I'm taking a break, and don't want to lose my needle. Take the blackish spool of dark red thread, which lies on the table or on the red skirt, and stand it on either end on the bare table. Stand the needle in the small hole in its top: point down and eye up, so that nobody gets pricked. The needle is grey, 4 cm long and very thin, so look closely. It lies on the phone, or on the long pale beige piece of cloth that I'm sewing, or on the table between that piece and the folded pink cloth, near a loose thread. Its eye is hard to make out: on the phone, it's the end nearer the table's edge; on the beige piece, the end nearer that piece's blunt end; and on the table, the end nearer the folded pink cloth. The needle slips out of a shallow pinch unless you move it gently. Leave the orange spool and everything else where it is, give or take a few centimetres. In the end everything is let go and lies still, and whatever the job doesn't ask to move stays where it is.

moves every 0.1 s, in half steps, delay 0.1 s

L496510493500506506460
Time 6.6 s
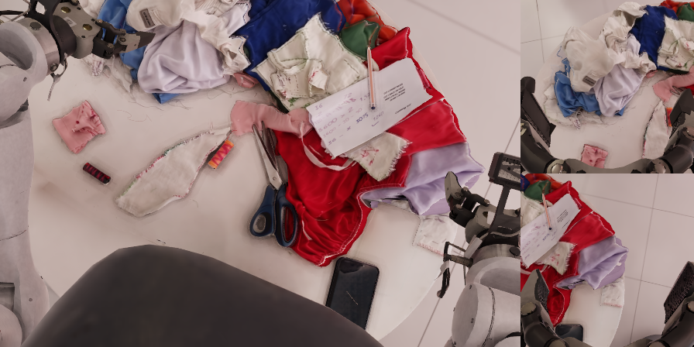C580 R580704285522559578597498474121e539697168 L446698349551558564578500438121e410692236

L491520486499512511460
L480546469495522523460
L472564457494532533460
L467574450494536540460e393468494
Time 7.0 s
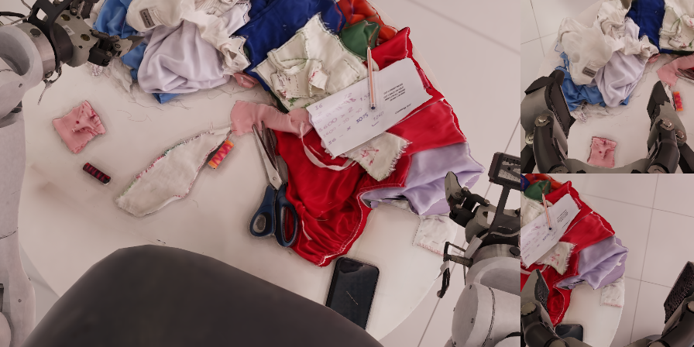C580 R580704285522559578597498474121e539697168 L444703345551564557569508428071e405691236

L466576446492538540471e385458494
L462582441490540543486
L464580444492538542500
L464578446494538540500e425454507
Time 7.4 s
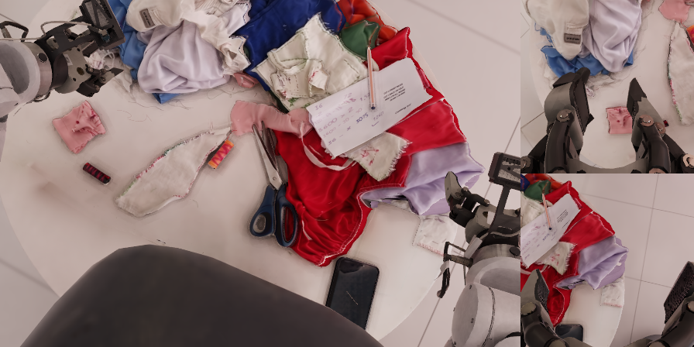C580 R580704285522559578597498474121e539697168 L437718334543580540543521412035e387684235

L465576444494540540500e421446515
L459580442493540544500
L465578442492540540500
L467576443492538540500e457458528
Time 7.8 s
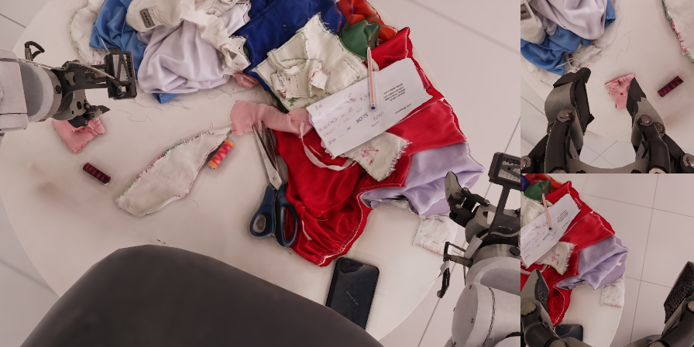C580 R580704285522559578597498474121e539697168 L430733323528592527509526404035e375676237

L465574444492538540500e455452537
L461576443492542542500
L464576444492540542500
L469570447492538540500e490474547
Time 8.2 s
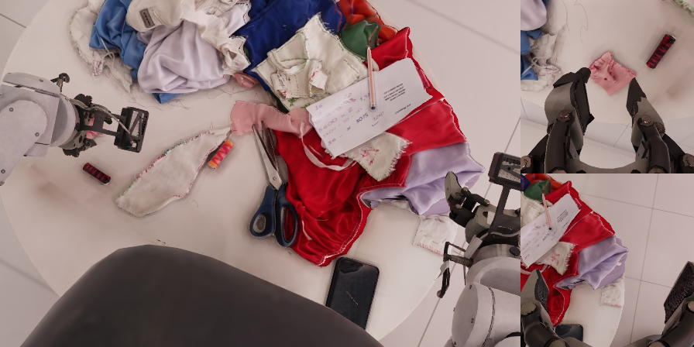C580 R580704285522559578597498474121e539697168 L423748312506598518475519405035e369670243

L467568450493540538500e495476550
L470558459496534533500
L476550464494526527500
L486532477497516518500e507494529
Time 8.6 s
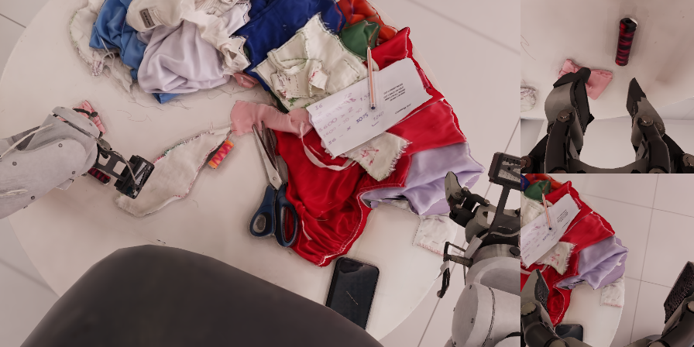C580 R580704285522559578597498474121e539697168 L417761303485598515449505414035e369667250

L490518488499512511500
L492506496500506506500
L497502497
L500500500
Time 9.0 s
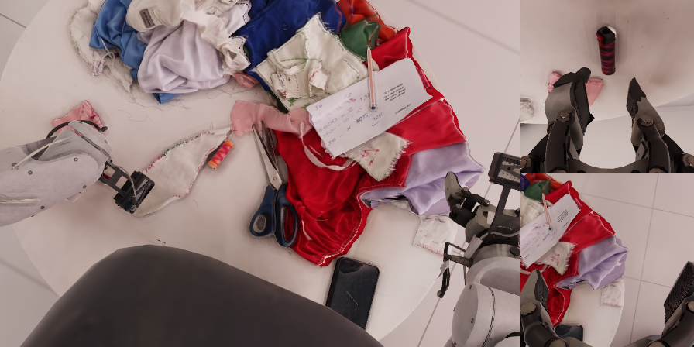C580 R580704285522559578597498474121e539697168 L415764301479596516443501418035e370666253

Le501496508
Le499494509
hold
hold
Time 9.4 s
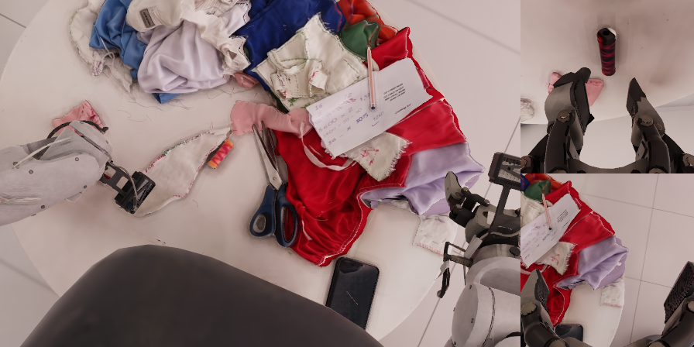C580 R580704285522559578597498474121e539697168 L415765300479597515443501418035e370666254

hold
L501506497500500500495
L507508496500498500495
L509508495
L513510494e505490528
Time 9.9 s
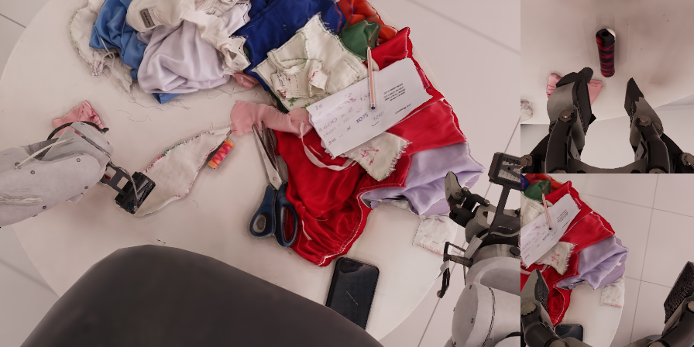C580 R580704285522559578597498474121e539697168 L415765300478596515444501417030e370666255

L513510494e505486536
L506506498
L508508498498500501500
L509510495
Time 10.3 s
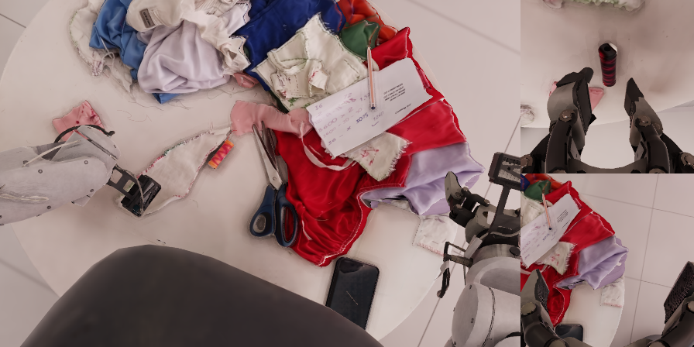C580 R580704285522559578597498474121e539697168 L417767299479596515444501417030e371665258

L511510494499498498500e507492523
L509510495e507488527
L502510499
L504510499
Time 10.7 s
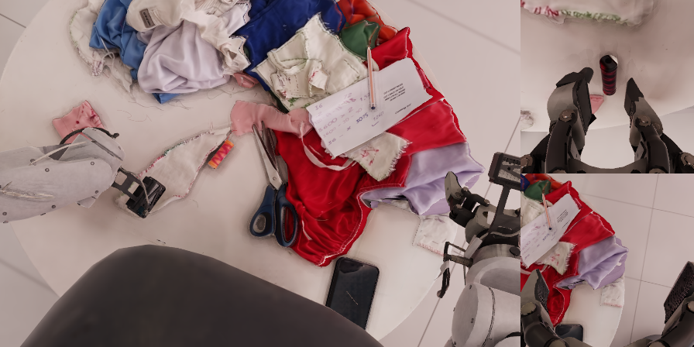C580 R580704285522559578597498474121e539697168 L419769298479597514445501416030e373665261

L505512496
L506512498e510496518
L504512499e509494522
L501510502
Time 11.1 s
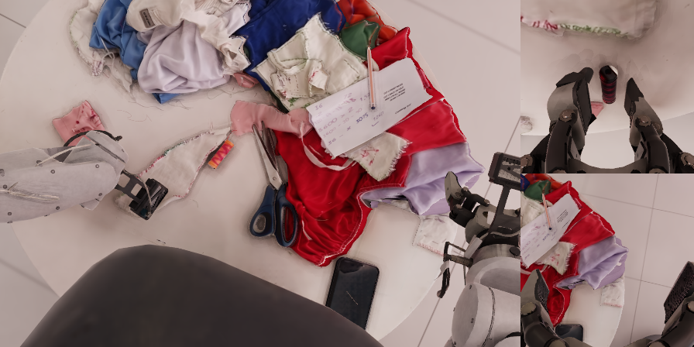C580 R580704285522559578597498474121e539697168 L420772298479597514445501416030e374665262

L498514501
L502514499
L504508499
Le504496511
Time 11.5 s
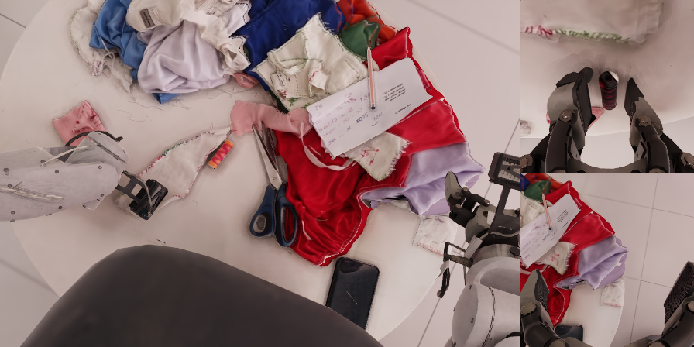C580 R580704285522559578597498474121e539697168 L419774298479597514445500416030e375665264

Le504494511
hold
hold
hold
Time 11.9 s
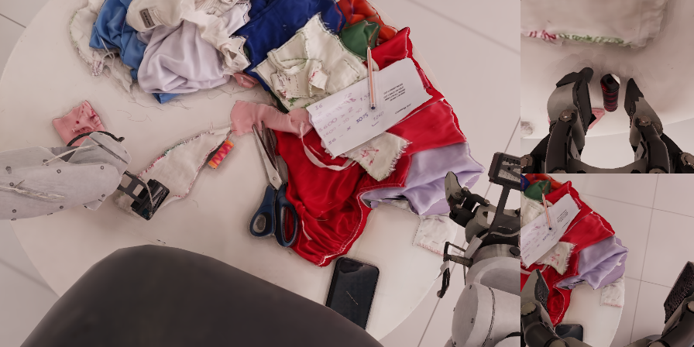C580 R580704285522559578597498474121e540697168 L420774298479597515445501417030e375665265

R497504497496494495460 L497500499500498500479
R494508494493490490460 L497500499500498500479
R489516487486478477460 L500500500500500500487
R483524480479468467460 L500500500500500500492
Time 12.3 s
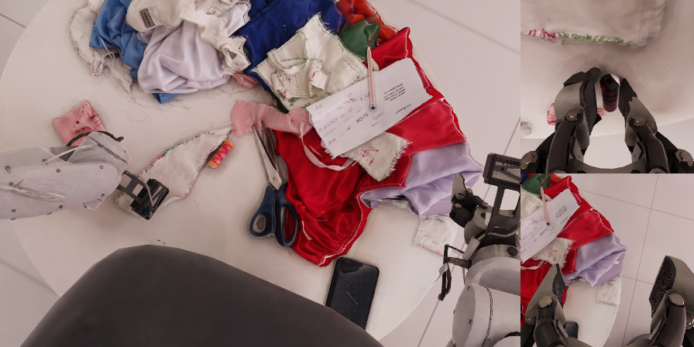C580 R579705284521561577598492480085e542696167 L420774298479597514446501416017e375664265

R482528476475464462460 L500484500499498496492e492478513
R480528475475462462467 L502468499499494492492e479464513
R480528475475460460483 L507436502502490480490
R481530474475460460494 L515414495501486470490
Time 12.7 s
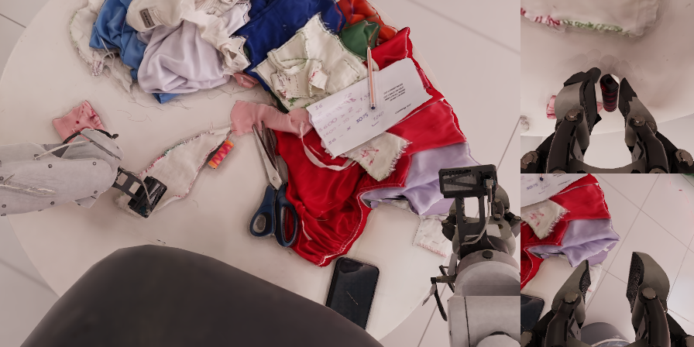C580 R575710280519568571593465509036e551692162 L420769298484598513449503414017e372659266

R480528475476458464500 L528430489501480462490
R480528475477456465500 L545458482499478456490
R482526476477456465500 L556480470498478454490
R483526478477456465500 L559488469499476456490
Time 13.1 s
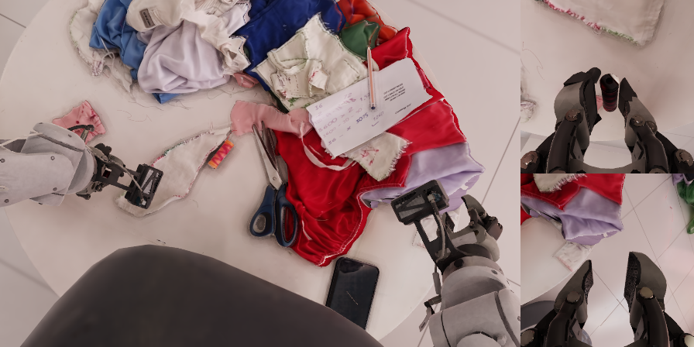C580 R571716275516575564574448543033e562687158 L429757296511598513465517408017e363647265

R483524478477456467500 L564492463498476454490
R483524478477454467500 L564490465498476454490
R483524478480452469500 L563492461496478455490
R481524479480452471500e573444511 L566492462498478454490
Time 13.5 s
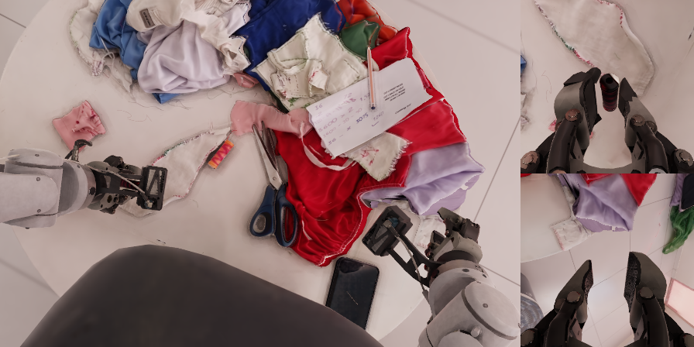C580 R567722270515581556542443571033e572681158 L443755290541589518489525404017e361645262

R483526478479452473500e575438518 L566494462498476454490
R489524478478450471500 L565496459496476455490
R489524478480450471500 L565496461496476455490
R485524478481450474500e549450531 L565496461496476455490e511560448
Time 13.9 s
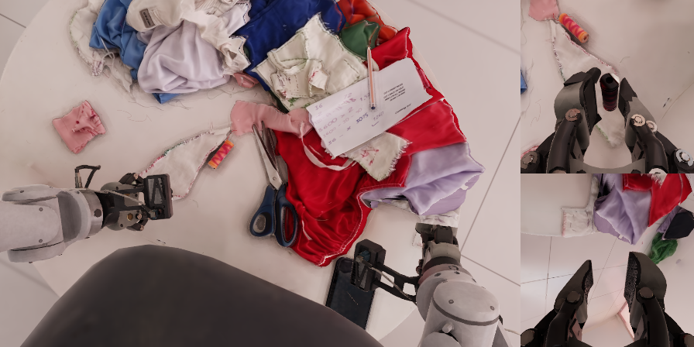C580 R562727266512587549502451587033e583671162 L458751285565571528515524404017e361650257

R484526476480450477500e567424546 L564496463496476455490e516568438
R495524478481448474500 L563496466496474455490
R496522480482446476500 L552516473496474455490
R494522481483446478500e546414573 L543534476498476454490
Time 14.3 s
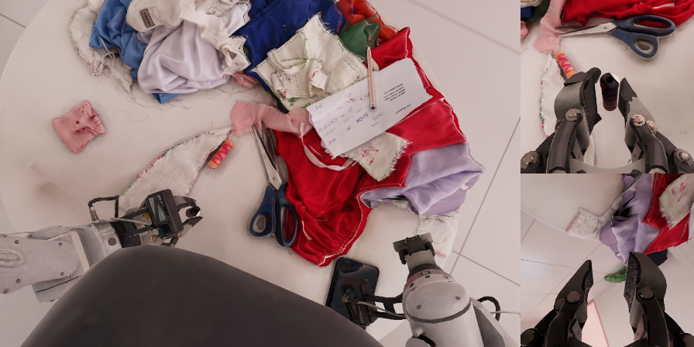C580 R557733260509591540462465586033e594659170 L471750278580546540538514408017e365663246

R497518484483446478500 L519556488497478465490
R497518484485446478500 L506568494497482471490
R491518486485446480500 L498556501498488482490
R484520484484444482500e504446578 L499538503499492490490
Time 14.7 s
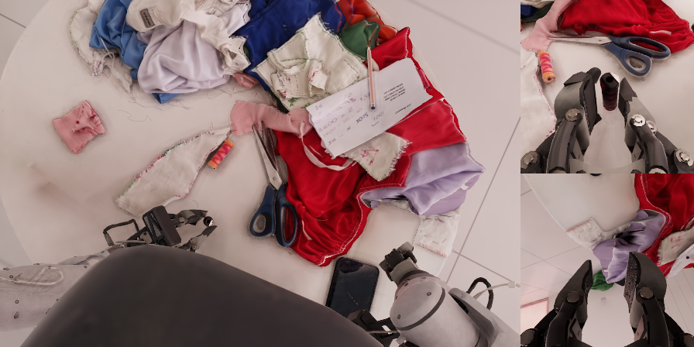C580 R554739255507595531428483568033e600645184 L475759276583526550551502414017e376677236

R485522486485442486500 L502514506501496496490
R485522486486442488500 L501504504
R486522483486444488500
R484524482484444488500e474448590
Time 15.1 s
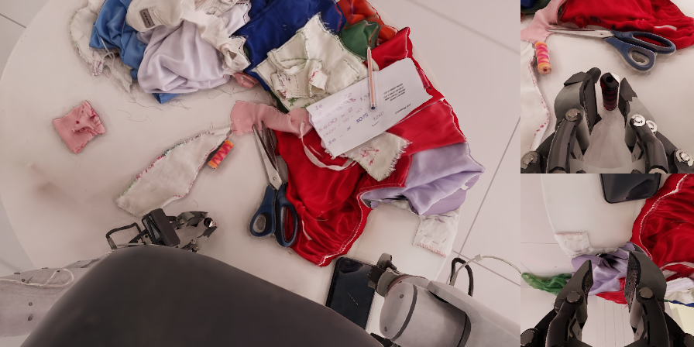C580 R550744251504597523406496534033e599636199 L475762276582523552553500415017e380681234

R486524481484442488500e466448597
R488522483486440488500
R486524481487440492500
R483526480486440496500
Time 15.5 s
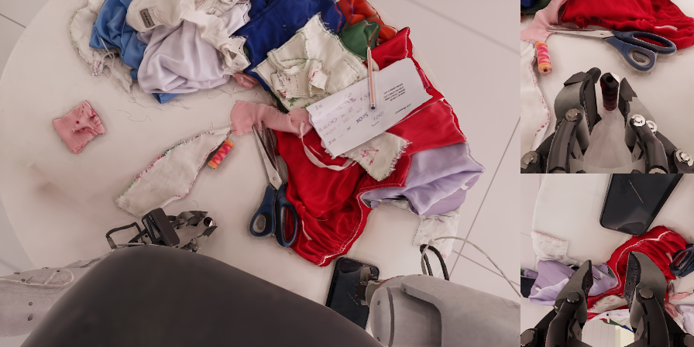C580 R546749246503599514400504493033e593627215 L475762276582523552553500415017e380681234

R485526480486442496500
R488526481488442495500e433472580
R488528483487442498500e421472582
R494526487488442495500
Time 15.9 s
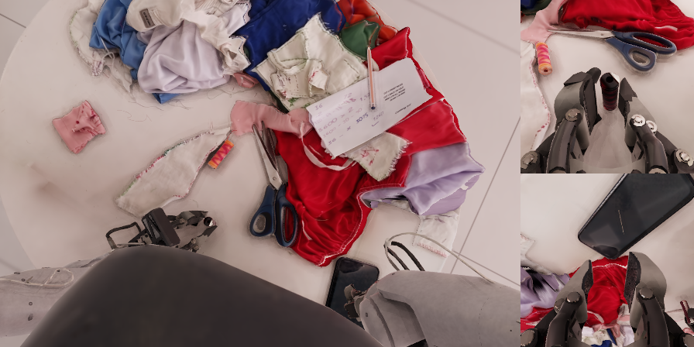C580 R542754242499600504412501453033e583623229 L475762276582523552553500415017e380681234

R496544493494464495500
R495562491497486499500e446540542
R494556489e450536535
R500538494
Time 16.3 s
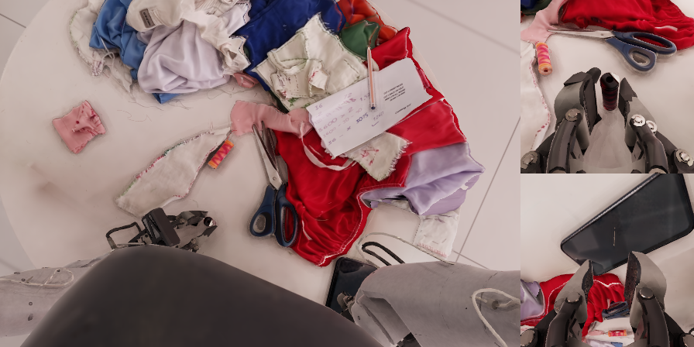C580 R540763240500600501423500436033e572626238 L475762276582523552553500415017e380681234

R501518497
R499506496e490504507
R500502500e489498506
hold
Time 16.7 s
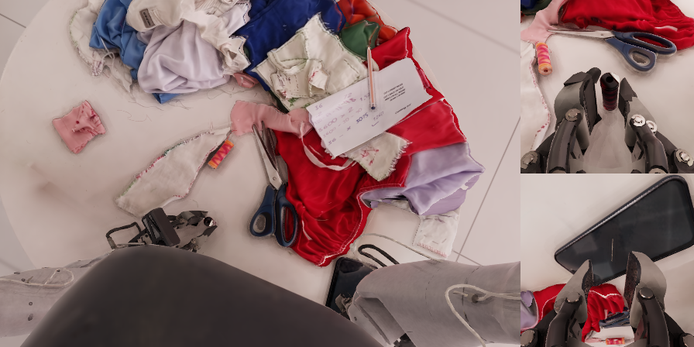C580 R540767239500600500424500435033e568628241 L475762276582523552553500415017e380681234

hold
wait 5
L500504500498498501490
L500508500
L502508499
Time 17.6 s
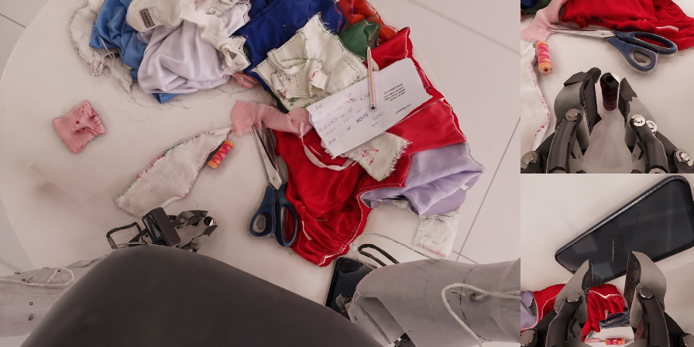C580 R540767240500600500424500435033e567628241 L475763276582523553554500416017e381681234

L499510498
L499508498
L497508499
L499508498
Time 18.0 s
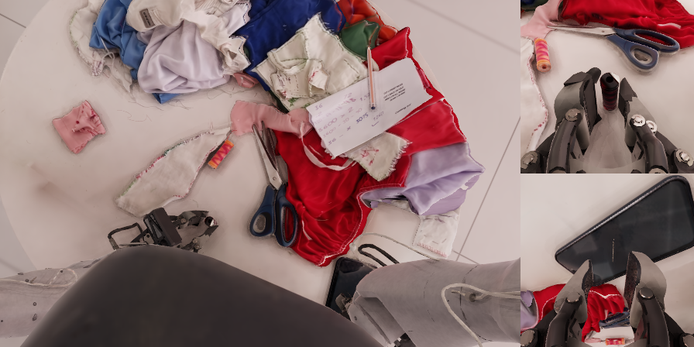C580 R540767240500600500424500435033e567628241 L475764276582523553555499416017e382682233

L499510498
L499510498
L499510496
L500500500
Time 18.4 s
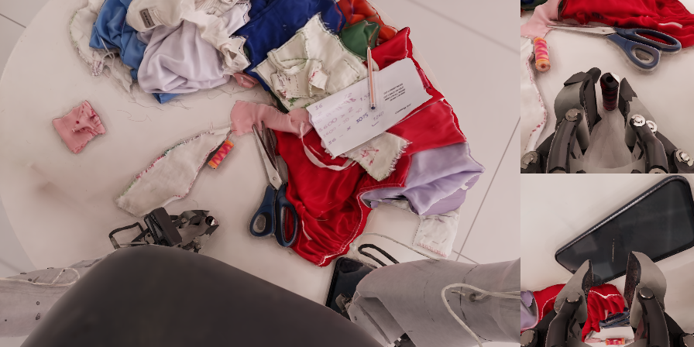C580 R540767240500600500424500435033e567628241 L475765277582523553555499416017e383683233

L500500500500500500490
hold
L497504499
L499502498500500500522
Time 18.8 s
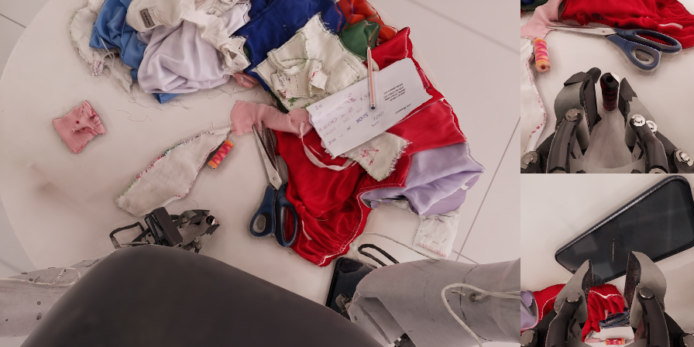C580 R540767240500600500424500435033e567628241 L476765277582522553555499416017e383683233

L497502499500500500522
L497500499500500500517
hold
hold
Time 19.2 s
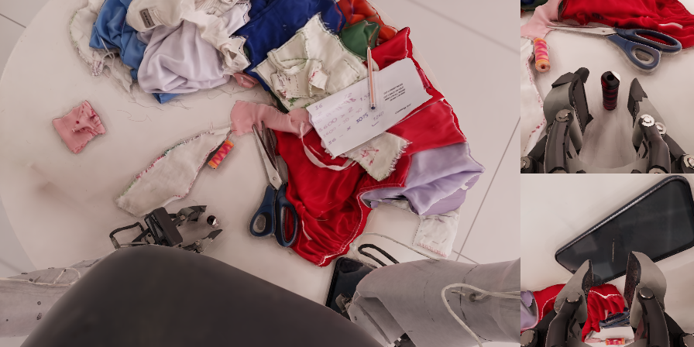C580 R540767240500600500424500435033e567628241 L476765277582522553555499416037e383683233

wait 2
L494500495
L489498493
L476494484
L464488480
